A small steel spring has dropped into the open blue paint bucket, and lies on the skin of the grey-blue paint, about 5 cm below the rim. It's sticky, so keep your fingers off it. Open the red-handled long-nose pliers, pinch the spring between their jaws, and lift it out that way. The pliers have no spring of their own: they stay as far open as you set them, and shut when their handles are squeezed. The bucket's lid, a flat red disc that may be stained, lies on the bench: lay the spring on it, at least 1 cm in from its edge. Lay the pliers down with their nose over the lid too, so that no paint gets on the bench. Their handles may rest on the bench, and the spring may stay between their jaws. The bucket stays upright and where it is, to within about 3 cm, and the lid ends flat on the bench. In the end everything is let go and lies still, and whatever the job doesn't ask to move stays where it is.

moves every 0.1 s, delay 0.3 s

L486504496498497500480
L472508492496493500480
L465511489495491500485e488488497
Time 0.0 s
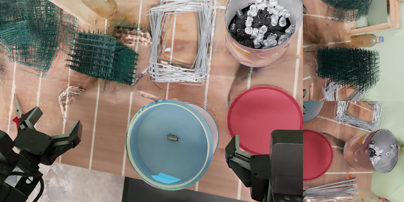C573 R518630241500581559600500500107e513586131 L406635252521559578596500473107e370569133

L465511488495491500477e483487499
L464511489496493501481
L465510489496493501487
L465510489495492501477
L464511489495491500480e488491500
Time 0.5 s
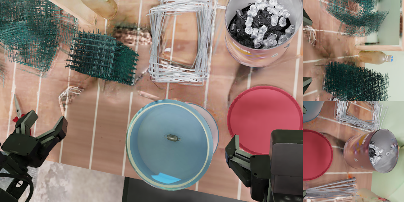C573 R518630241500581559600500500107e513586131 L391640248511564576599498487072e367565132

L464510489496491500487e484490502
L464510489495493501477
L465510489495492501479
L464510489496492501487
L465511488495492500477e491495502
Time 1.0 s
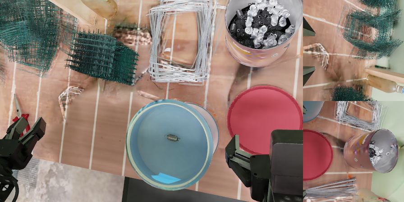C573 R518630241500581559600500500107e513586131 L374645243501571571600497502044e364562131

L465511489495492500480e488495504
L465510490495492501487
L466514489495492501485
L467516492496492500487
L471516492497492500495
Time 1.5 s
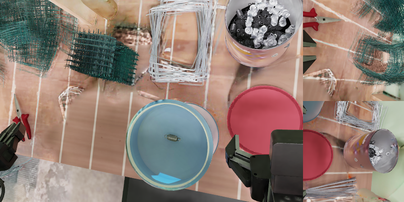C573 R518630241500581559600500500107e513586131 L356650238491577564599498517013e362561132

L481509496498495500500e492501505
L489511498499497500500e491500506
L491514498
L494516496499499500500
L495511499
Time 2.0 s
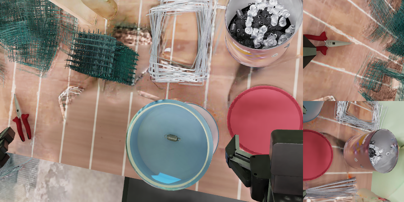C573 R518630241500581559600500500107e513586131 L344657236484579559596499527000e361563134

L496509500
L496507500499499500500
L497506500
L497506501
L497506500
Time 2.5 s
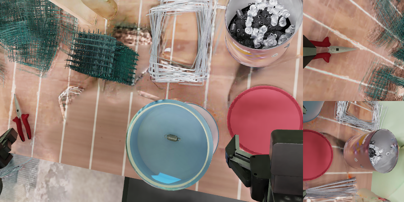C573 R518630241500581559600500500107e513586131 L341663234483580557596500529000e360565136

L497506500e495500504
L498504501e495499503
L500502500
hold
hold
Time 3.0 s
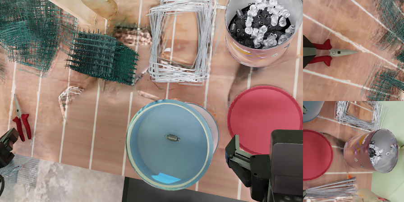C573 R518630241500581559600500500107e513586131 L340666234483580557596500529000e359566138

hold
L501505501500499500500
L502510501
L503511501500498500500
L503509501
L502505501
L501505500
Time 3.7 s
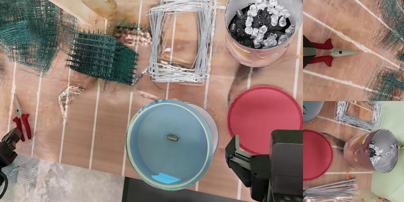C573 R518630241500581559600500500107e513586131 L341669234482580557595500531000e360568139

L500507500
L501508500
L501506500
L501503500500500500515
L500501500500500500515
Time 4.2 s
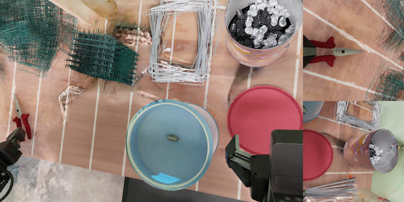C573 R518630241500581559600500500107e513586131 L341672235481580556595500531000e360570140

L500501500500500500527e495498502
L500501500500500500519e495498502
L500501499500500500511
L500501498
hold
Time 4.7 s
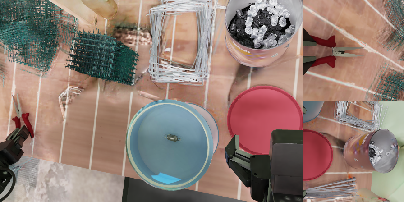C573 R518630241500581559600500500107e513586131 L341673235481580557595500531026e360570141

hold
hold
hold
hold
L500491500
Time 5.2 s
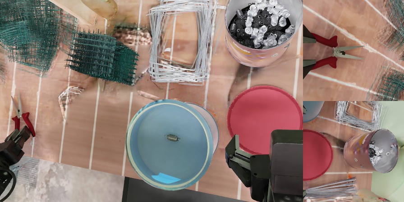C573 R518630241500581559600500500107e513586131 L341673234481580557595500531029e359569141

L500483500500501500500
L494481504500509501500
L490483507500515501500
L484491510499517502500
L483498510499516502500
L486500506500510501500
L492505503500504501500
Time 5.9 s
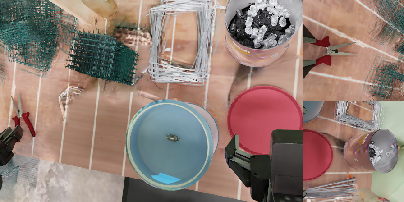C573 R518630241500581559600500500107e513586131 L339666237492580559599500514029e353564142

L496509502
L498509504500502500500
L498507504
L499504503
L501504502
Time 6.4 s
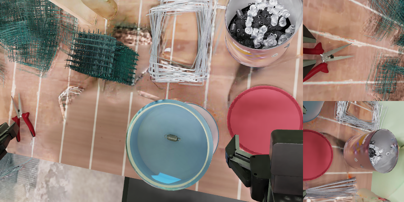C573 R518630241500581559600500500107e513586131 L335669239496581559600502504029e348563146

L501505502
L501507501
L501506501
L501503501501500499471
L501500502501500499471
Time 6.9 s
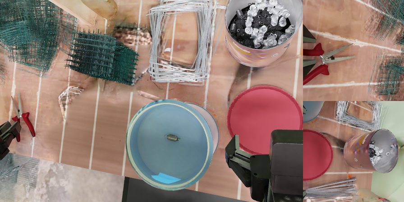C573 R518630241500581559600500500107e513586131 L334672239496581559600502503029e348565148

L500500501500500500483
L500500501500500500486
L500500501500500500486
L500500501500500500486
hold
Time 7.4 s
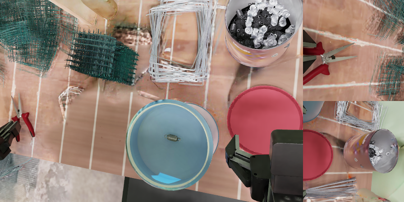C573 R518630241500581559600500500107e514586132 L334672240497580559600501503015e348565148

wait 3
R499492501501497500495 L511488500498499498490
R497483502501495500495 L521476500495497496490
R499485503502496500491 L519476503497498496490
R500490504502497500494 L512484504499499498490
R501495500 L510489502498499498490
R500494501501498500500 L511488502498499498490
R499494501e514498501 L510488503499499498490
R500494501501498500500e515498502 L511489503499499498490
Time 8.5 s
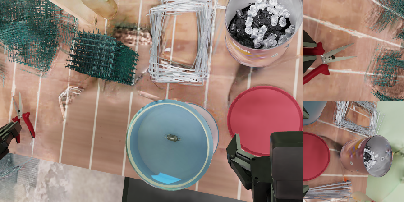C573 R517625241496580560600500506097e518586132 L343665239499585553600496508015e347562146

R505494501501498498500 L511489502498498498490
R501496501 L509490502
R500497501500498500500 L509491502499499498490
R500496501501497500500 L511492501498499498490
R501495501501497500500 L512491502499499498490
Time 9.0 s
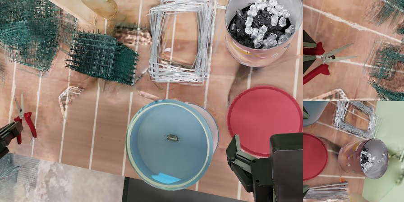C573 R516623242494579561600500510097e523585133 L348660240501586550599493510015e347560145

R499496500501497500500 L513491503499499497490
R500496500501497500500e516495499 L512492502498498497490
R500497500501497500500e517494499 L512491503498498498490
R505497501501498498500 L513490504499499498490
R501498499 L510492504499499498490
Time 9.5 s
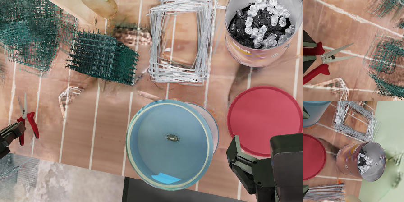C573 R514620242489578562599502516097e526585133 L354657239504589546598489513015e347560145

R499497500500498500494 L510493504499499498490
R499497500500497501494e514495500 L512492504499499498490
R500496501501497500500e516493499 L514492504498499497490
R504497500501497499500 L513492504498498497490
R500498499501497500500 L512491505499498498490
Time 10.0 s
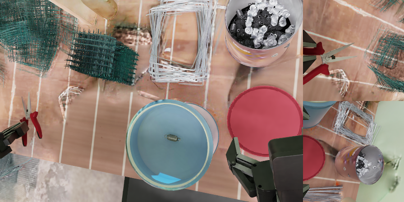C573 R514619242486577562598502520092e531583132 L360654239506590542598486516015e347562145

R501498500501497500500 L513491504499499498490
R500497500 L514492503499499497490
R501498500500498499500 L511493503499499498490
R499497500501497500500e515493501 L510493503498499498490
R499496501501497500500e517491500 L512492504498499497490
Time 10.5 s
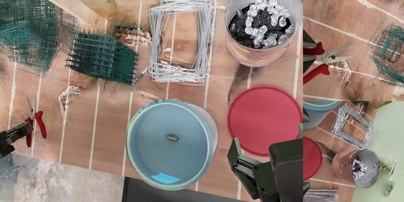C573 R515618242484576563597501525091e537580132 L367650239509592538597483519015e348564147

R503498500500498499500 L513491505499499498490
R501497500501498500500 L513491504499500498490
R500497500501497500500 L514492503498500497490
R500498499500497500500 L513492503498499497490
R500497500501497500500e515490501 L514492503498499497490e503508505
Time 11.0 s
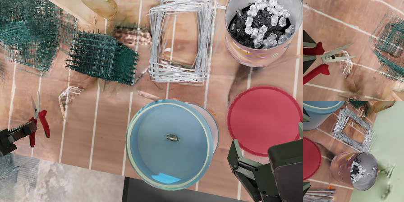C573 R514616242480575563596500529091e542577132 L373647240512593534595480522015e349567148

R500497500e515490501 L512494502
R502499499500498499500 L512493503499500498490
R500498500501497500500 L513491502498500497490
R500497500501497500500 L513490503498500497490
R500498499500497500500 L513491503498500498490
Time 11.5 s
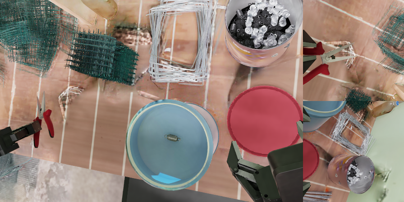C573 R513614242477574563594500534091e547574132 L379644240515594530594477525015e349569151

R499497500 L514491502498500497490
R499497500501497500500e512490502 L514491502498500497490
R499496500501497500500e514488502 L512491502498500498490
R502499499 L511492503498500498490
R501498500501498500500 L511492502498500498490
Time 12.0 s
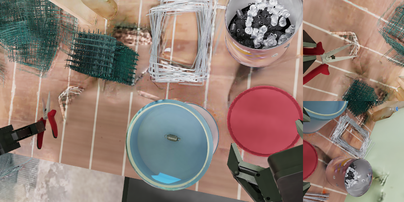C573 R512612242473573563592501539091e550571132 L385640240519595525593474526015e348571154

R500497500501497500500 L512491502498500497490
R500499499500497500500 L513490502498500497490
R499498500500497500500 L512490502498500498490
R499497500501497500500e511490502 L513490502498500497490
R499497500501497500500e512488502 L513490502497500497490
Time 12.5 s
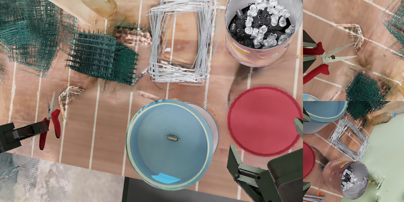C573 R512611242470572562590500543091e555567132 L391636240523595521592472528015e347571157

R501499499500497500500 L512491502497501497490
R501498499 L510492501
R500498499500498500500 L509492501498500498490
R498498499501497500500 L512491501497500497490
R498497500501497500500 L512490502498500498490e488493512
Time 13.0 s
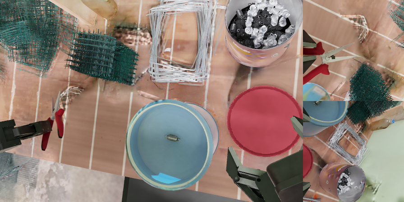C573 R511610242467572561588500548091e559563133 L396631240527595516591470529015e344571162

R499498499500497500500e510489503 L512490501498501498490e486490513
R499497500501497500500e511488503 L513490499497501497490
R500498499501497500500 L513490500497500497490
R499498499 L513490501498501497490
R500499500500498500500 L510492501498501498490e486488514
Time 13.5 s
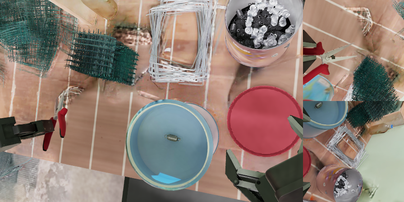C573 R510608242463570561585500552091e561560133 L402627240531594511589467531015e340569167

R499498500e507492503 L509492501498500498490e484485516
R499497500501497500500 L510491498497501498490
R499498499501497500500 L513490498497501497490
R500499499500497500500 L512490501498501498490
R499498499500497500500 L512490501497501498490e488488518
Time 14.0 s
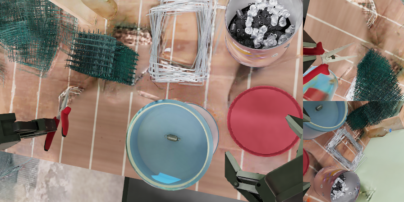C573 R509607242459569560583500556091e564557134 L407623240535593506588465532015e336566174

R499497500501497500500 L513489500497500497490e486484520
R498497500 L512490500498501498490
R500498499500498500500e507491503 L510492499498501498490
R499498499501497500500e508489503 L509492500498500498490
R500499499501497500500 L511491500497500498490e492488517
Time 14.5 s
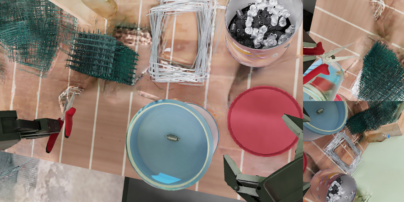C573 R508606241456569558580500560091e566554135 L413618241539592502587463534015e333563181

R498499499 L512490500497501497490e490485521
R499498500500498500500 L511490500498501498490
R498497500500497500500 L512490500497500498490
R498497500501497501500 L513489500497500497490e496493516
R498497500501497501500e505491502 L512490501498500497490e495490517
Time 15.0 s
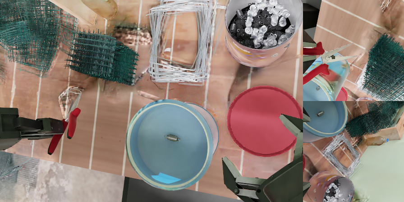C573 R507605241453568557577500564091e568551135 L418613241542591497585461535015e331560188

Re506490503 L508492500498501498490
R500499499500497500500 L510492499497500498490
R499499499501497500500 L511492500497500498490
R499499499501497500500 L513490500497500497490e500499513
R498498498500497501500 L513490500497499497490e500497513
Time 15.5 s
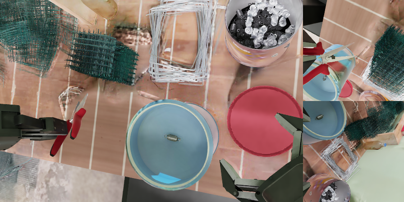C573 R506603241449566555574501568091e570549137 L424609241546589492584460538015e330559194

R498498499500497500500 L512490500498500498490
R498498500501497500500 L512490499497500498490
R498498500 L513490500497499497490
R499499499500498500500e505493504 L511492500498499498490e501500509
R498498499500497500500e505492505 L511493498497499498490e501498510
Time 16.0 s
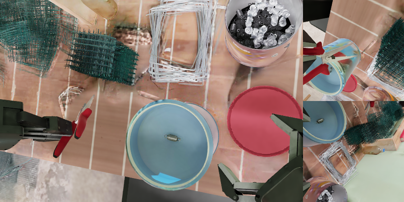C573 R504602240446565553570500572091e571547137 L430604240549586488582459540015e332560199

R499499499501497500500 L511492498497499498490
R498499499501497501500 L513492498497498498490
R498499499500497501500 L514491498496497498490
R498498499 L515491498496497497490
R498498500501497500500 L514491498497498497490e505504509
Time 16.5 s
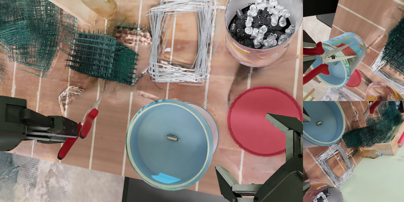C573 R503601240443564551566500575091e572545138 L435601240552584485579459545015e334563203

R497497499501496500500e504493505 L514492497496498498490e504502511
L508495498
R499499499500498501500 L509495497497497499490
R497499499500497501500 L512495496496495499490
R497499498501496501500 L515495495496495498490
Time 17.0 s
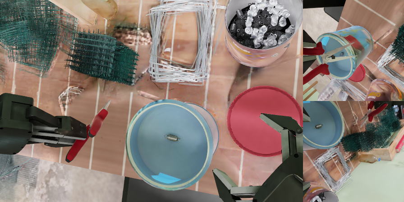C573 R502600239440564548562500578091e573544139 L441597239556581482576459551015e338568206

R496497498501495501500 L515495495495495498490
R497499498500496501500e504495505 L514495495495495499490
R496498499501496501500 L514496495496494499490e509506509
R496498497500495501500 L515497495495493499490e508505510
R495498497500494501500 L514497494495493500490
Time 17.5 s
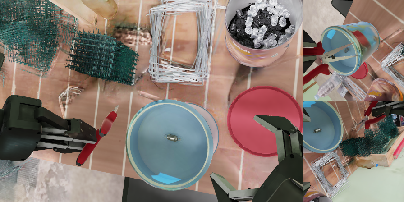C573 R500599238435561545557500582091e574542141 L448595238559579482569463562015e343573208

R495498498501495501500 L515497494495493500490
R495498498501495501500 L516498493495493499490
R495498497501495501500 L516499493495493499490
R495499498501495501500 L515500493495494500490e512504515
R495499498500495501500 L515500494495494500490e511501519
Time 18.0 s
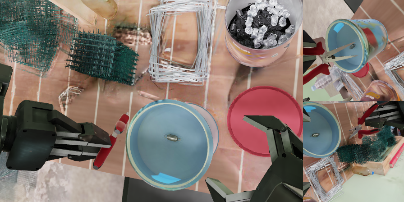C573 R497597237430560539549500587091e576541143 L455594236561577484559469575015e350578212

R497499498500496501500 L510499496498496500490
R497499498500497501500 L511499496498496500490
R497500498500497501500 L513501497497495500490
R496499498501496501500 L515502495496495499490e514502515
R496500498501496500500 L514503496496495500490e513500515
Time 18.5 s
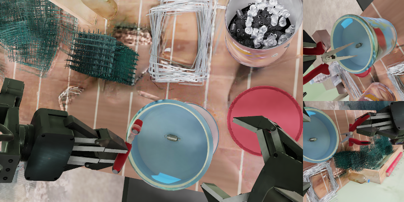C573 R495597236426558534542500591091e577540146 L461595234563577486550475583015e356581218

R496500498500496500500e504495509 L512501497497496501490
R497499499500496501500 L511501496497496500490
R498500499 L510502497498497500490
R498500499500498501500 L509502498498497500490
R498500498 L508502499498497500490
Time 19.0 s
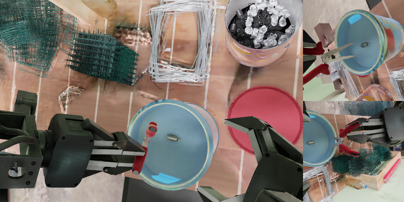C573 R493596235423556529535500593091e578539149 L467596232564576486542480589015e364583223

R499500499500498500500 L507502499498497500490
R498500499 L507502500
R498500499 L506502500499498500490
R498500499500499501500 L505502500
R498500499 L505501499499498500490
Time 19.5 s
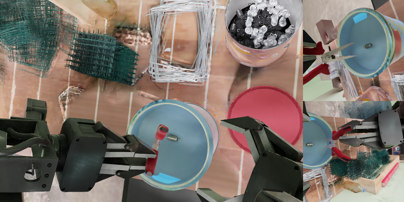C573 R492596235422556527533500594091e579538150 L472597232564575487538483591015e370585225

R499500499500498500500 L505501499
L505501499499498500490
R499500500 L504502500
R499500500500499500500 L505501500499499500490
L505501500499498500490
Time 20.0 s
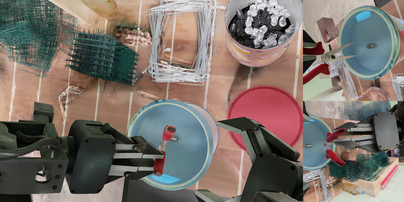C573 R491596234421555526531500595091e579538151 L474598231565575488535485592015e373586226

R499500499500498501500 L505501500
L504502499499498500490
R499500500 L504502500
L504501499499499500490
L502501500
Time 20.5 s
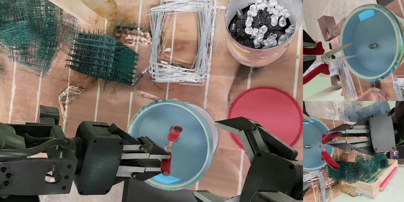C573 R491596234420555524529500596091e580538152 L476599231565575489532486594015e376586226

L501500500
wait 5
R496505500 L499506500
R492509500 L497511500
R490511500 L495516499
R493508500 L496512499
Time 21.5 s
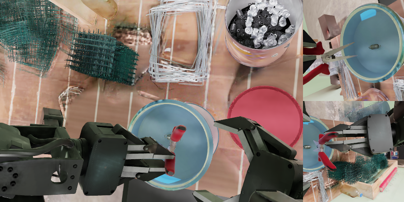C573 R490596234420554524529500596091e580537154 L478599231565575489532486594015e377587225

R494507500 L496511499
R492508502 L496512500
R492509501 L496514499e493506481
R494509500 L496513499e495506482
R494508500 L497512497
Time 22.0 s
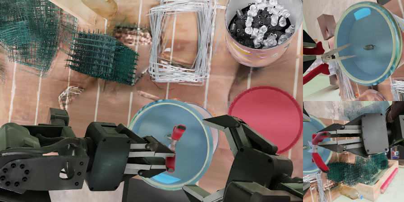C573 R485600235420554524529500596091e583533165 L476605231565575489532486594015e373589220

R494507499 L497510499
R494507499 L498509499
R495506500 L498509500
R496506500 L498509500
R496505501 L498508500
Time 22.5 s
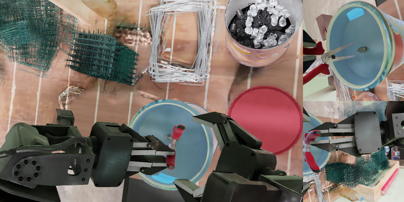C573 R482603236420554524529500596091e584526179 L475610231565575489531486594015e371590214

R496504501 L498506499
R497503501 L498503499
R497502501 L499502499
R497502501
R496503501
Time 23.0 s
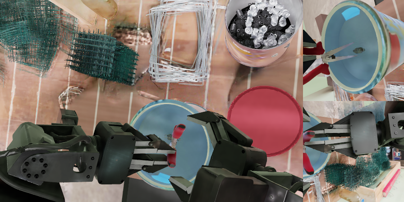C573 R480605236420555524528500596091e583524187 L475613231565575489531487594015e369591212

R496503501
R496503501
R497503502
R497503501
R496503501
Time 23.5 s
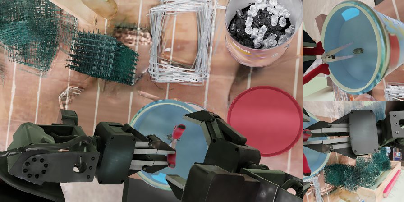C573 R478607236420555524529500596091e582524191 L475613231565575489531487594015e369591212

R496502501
R498502501 Le502502495
Le502502495
hold
hold
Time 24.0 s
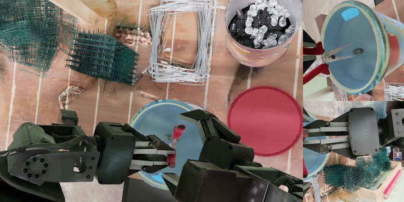C573 R476608236420555524528500596091e581524195 L474613231565575489531487594015e369591211

hold
hold
hold
hold
hold
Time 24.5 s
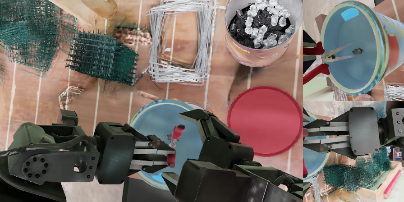C573 R476608237420555524529500596091e581524195 L475613231565575489531487594015e370591210

L500502500
L501504501
L501504501
L500504500
L500503500
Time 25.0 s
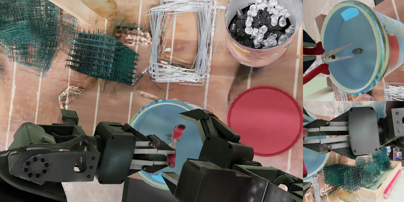C573 R476608237420555524529500596091e581524195 L475614231565575489532487594015e370591210

L500503500
L499503500
L499502500
L499503500
L500503500
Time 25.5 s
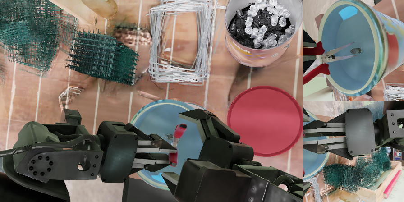C573 R476608237420555524529500596091e581524195 L475615231565575489532487594015e369592209

L499503500
L500500500
hold
hold
hold
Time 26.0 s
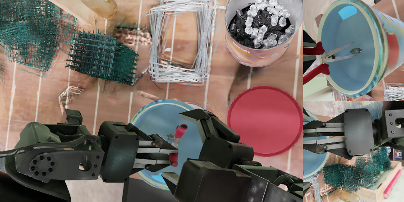C573 R476608237420555524529500596091e581524195 L475615231565575489531487594015e369592209

R501501500500499500483
R501503500500499500483
R502504499500500500488
R502504499
R502503499
